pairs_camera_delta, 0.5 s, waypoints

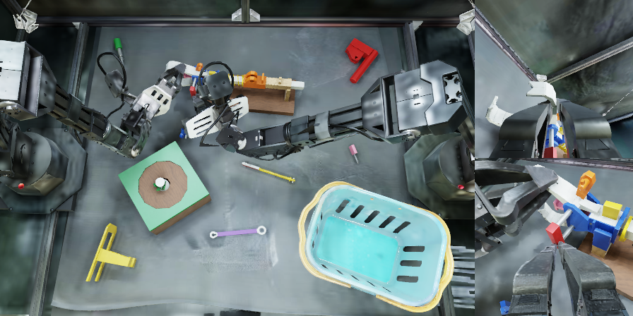R -94 -140 886, -53 -55 65, 84 -42 34, 0. L -129 -204 867, 44 -83 34, 41 -15 -90, 5. Camera 862, -2 -32 -95

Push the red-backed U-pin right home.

R: position x=+2 y=+7 z=-4 rotation rx=+0.3 ry=-0.4 rz=-0.1 | L: position x=+0 y=+0 z=+0 rotation rx=-0.4 ry=+0.7 rz=+0.1 grip=-5
